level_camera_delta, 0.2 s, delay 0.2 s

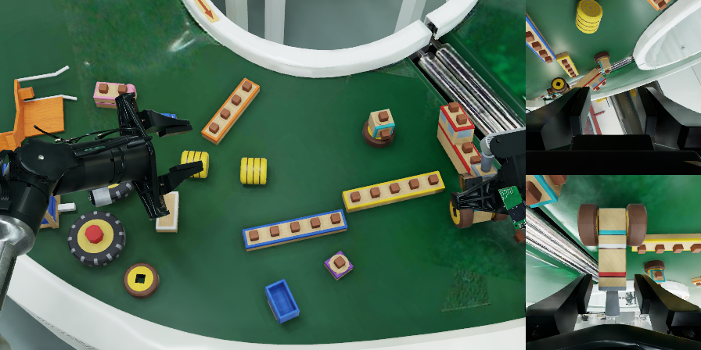R 326 926 442, -13 77 63, -98 0 -20, 51. L -97 841 445, 71 55 44, -28 -35 89, 43. Camera 1019, 0 90 43, 100 0 0

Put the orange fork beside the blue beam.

R549456437498517502501 L435525549533521548492
